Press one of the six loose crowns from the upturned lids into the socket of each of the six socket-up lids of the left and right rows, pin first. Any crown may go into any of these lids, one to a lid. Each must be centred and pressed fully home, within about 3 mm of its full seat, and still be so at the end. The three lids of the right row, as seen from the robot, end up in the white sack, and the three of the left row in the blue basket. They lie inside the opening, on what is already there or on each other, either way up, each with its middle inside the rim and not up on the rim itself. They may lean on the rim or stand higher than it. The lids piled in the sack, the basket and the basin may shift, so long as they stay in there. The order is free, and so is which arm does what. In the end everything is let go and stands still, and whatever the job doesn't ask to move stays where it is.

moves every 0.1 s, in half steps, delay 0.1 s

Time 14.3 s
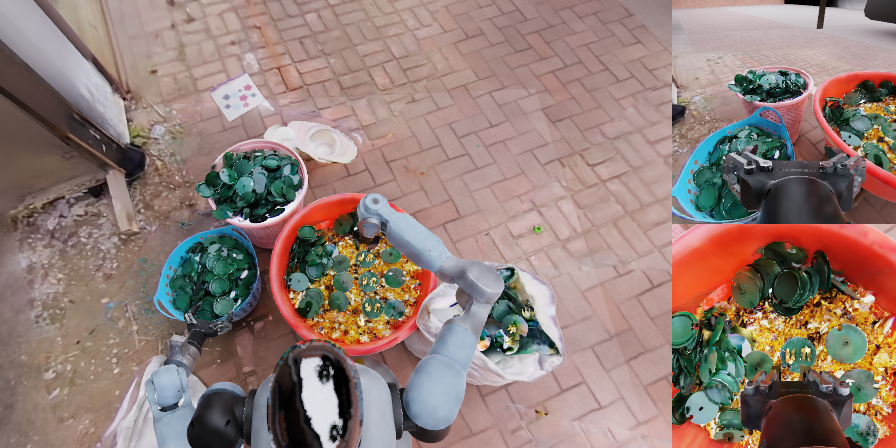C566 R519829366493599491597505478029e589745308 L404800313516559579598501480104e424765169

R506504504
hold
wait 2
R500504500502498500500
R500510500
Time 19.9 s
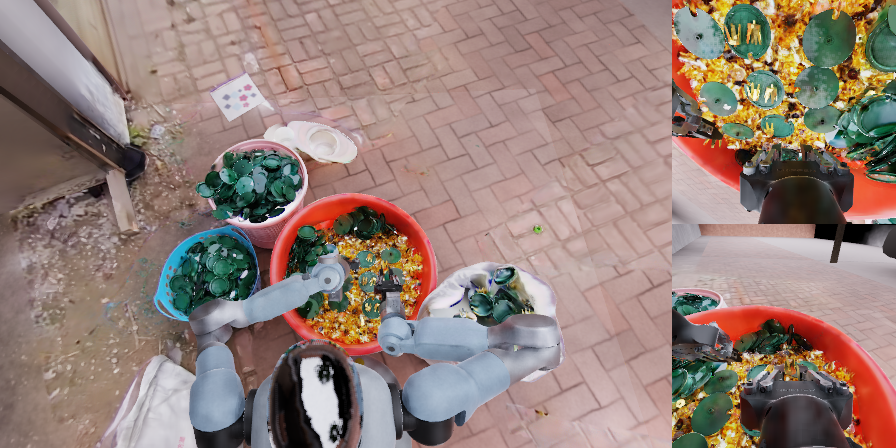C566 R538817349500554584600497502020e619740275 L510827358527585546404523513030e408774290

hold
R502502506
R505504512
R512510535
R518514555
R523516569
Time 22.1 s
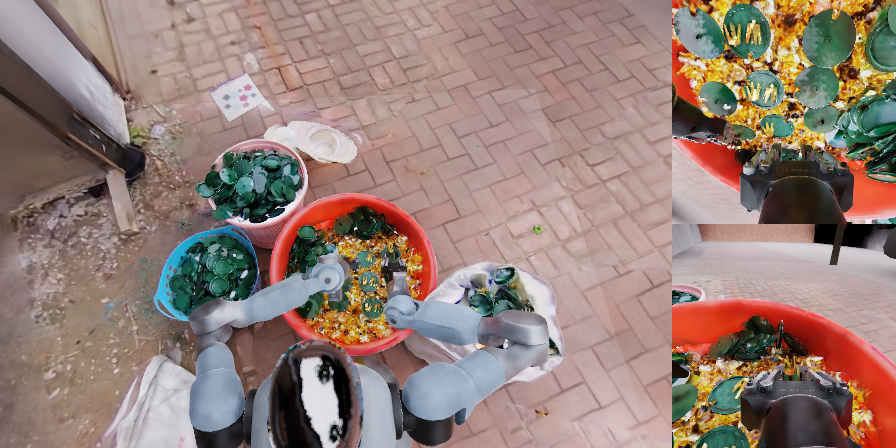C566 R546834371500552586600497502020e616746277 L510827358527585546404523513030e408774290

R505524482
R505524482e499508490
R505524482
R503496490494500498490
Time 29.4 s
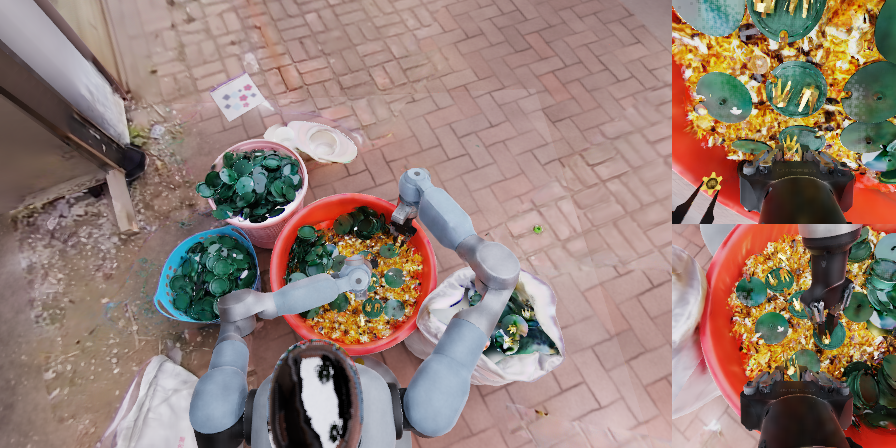C566 R551822365496595469416514552020e594724312 L527842365522584549403522505022e426773297

R510510501498496496490 L500500500500500500479
R502506500e491488509
R502502500e494486506
R504498502
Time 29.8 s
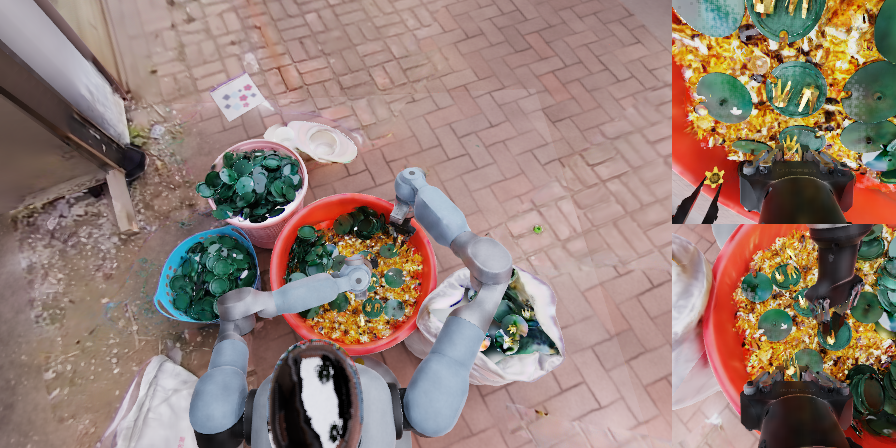C566 R552824365500595468414516549020e590723315 L527842365522584549403522505022e426773298

hold
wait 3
L496480500
L494460500
L475434492481486489490
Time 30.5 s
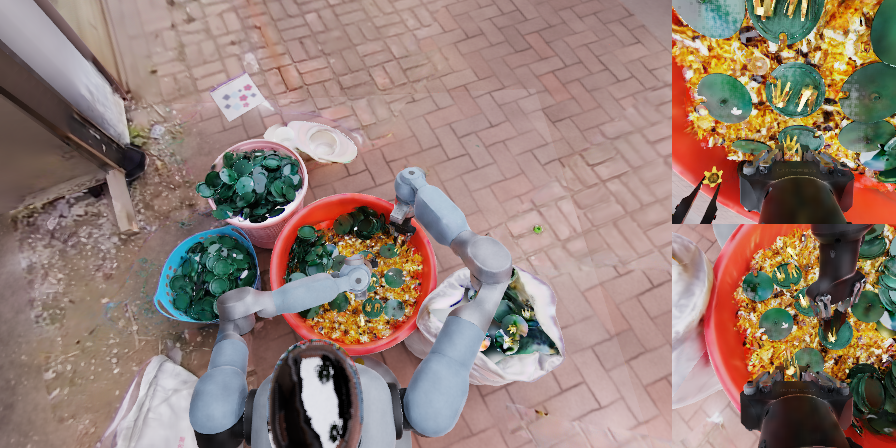C566 R553824366500595468414517549020e590722315 L526842364521585549403522505022e426772298

Re491466511 L458420479463474481490
R494500500e485458513 L445424482456466475490
R494498502 L446442476452464473490e444476504
R436506496 L440466470450462475490e436474502
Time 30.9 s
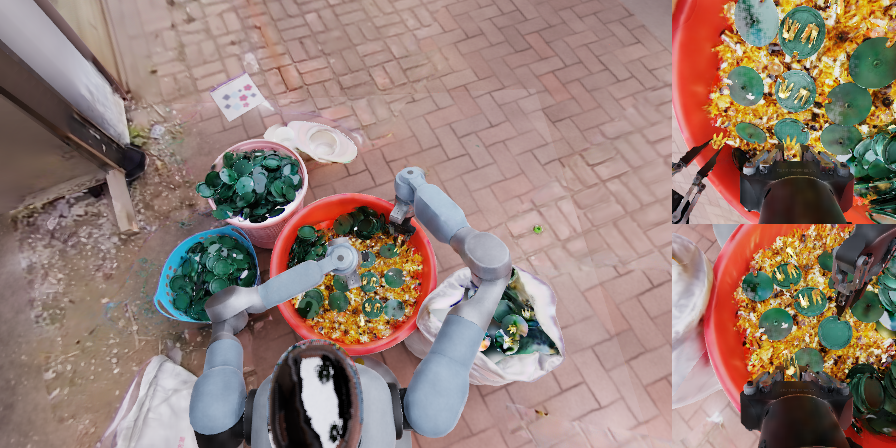C566 R553824366500595468414517548020e589717316 L519829359525592531406531483022e420771298

R387512494 L434474476452462477490
R367524489e428494537 L438486472452462475490
R381534490e428498533 L438496470450462475490e438494472
R430544497502500498490 L438508468448462477490e436488472
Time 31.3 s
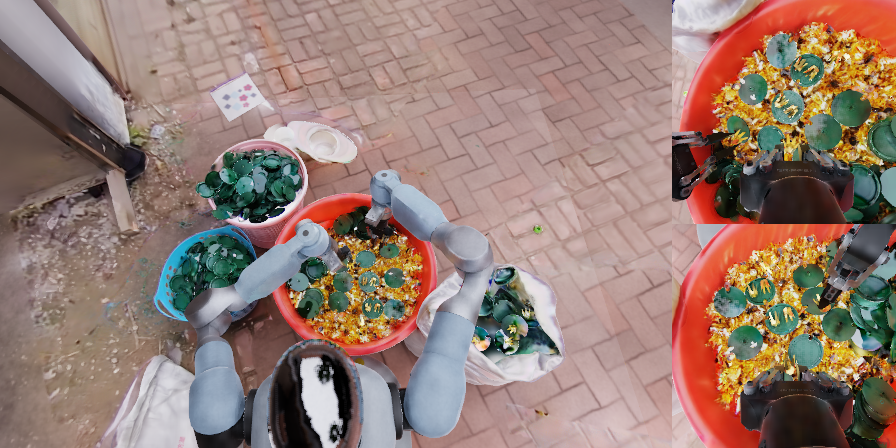C566 R531827364500595468414516548020e578718322 L507824349540592501425533443022e407769295

R456552499 L434514476450460479490
R490550495 L448526479454464479490
R500542494 L457536481459470481490e466502470
R508534497e488498505 L475536490473480488490e473490490
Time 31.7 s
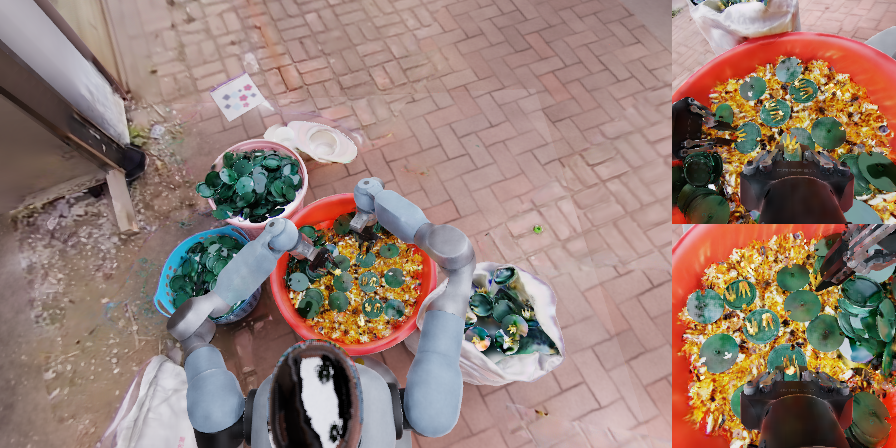C566 R522835364500595469414516548020e570722325 L497826343557580482447519417022e397769288

R504532496e486496505 L480538499488490499490
R506520500 L496518500
R504512502 L498506502
R504508500 Le491484509
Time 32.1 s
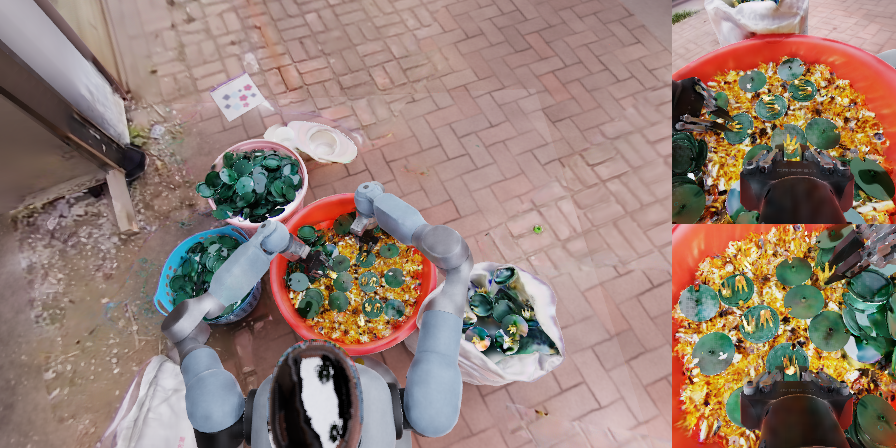C566 R523840363500595468414516548020e568723325 L494831342560577479454513412022e394768287

R502504500 Le491484509
L494502502
hold
hold
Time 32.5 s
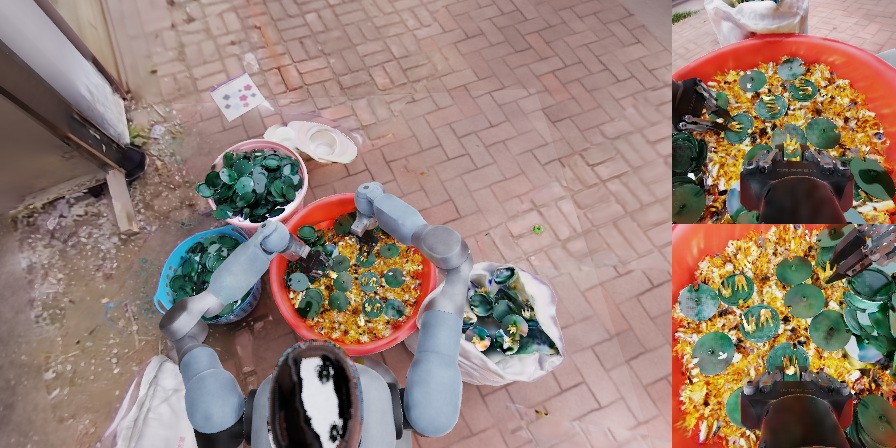C566 R523841363500595468414516548020e568723325 L494831342560577479454513412022e393766288

hold
hold
hold
hold
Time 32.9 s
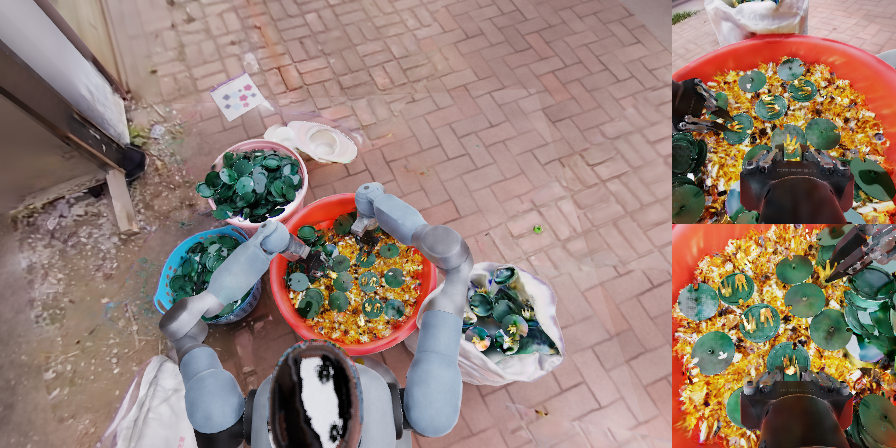C566 R523841363500595469414516549020e568723325 L494831342561577479454513412022e393766288

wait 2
R500500500500500500514 L506500496
R500500500500500500509 L512498493
R500500500500500500507 L533500484
L552504474e511498511
